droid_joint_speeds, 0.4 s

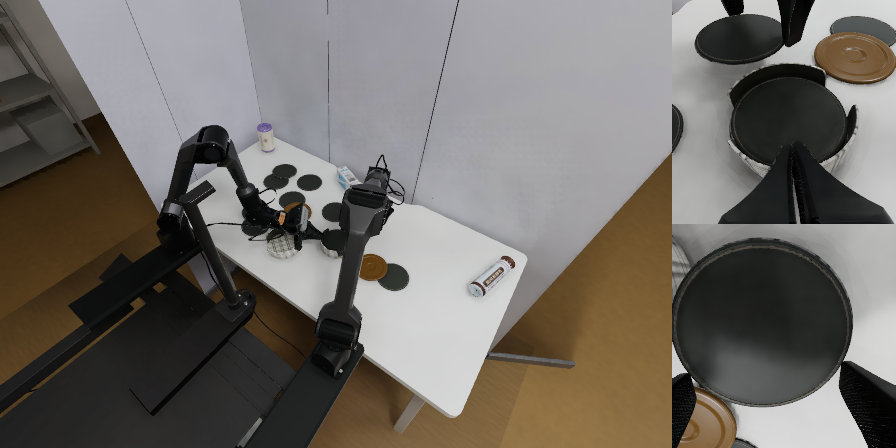R joints 17 124 -92 -2 59 -59, 404 -158 56, -1 -1 -100, 98 -19 0, 95. L joints -46 119 -36 8 -51 1, 279 -31 48, 49 -71 -50, -82 -57 0, 0. Camera -265 -489 890, 54 39 -74, 59 -81 0

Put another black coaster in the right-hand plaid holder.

[0.27, -0.27, 0.36, -0.18, 0.01, 0.12, 0.20, 0.00, 0.00, 0.00, 0.00, 0.00, 0.00, 1.00]
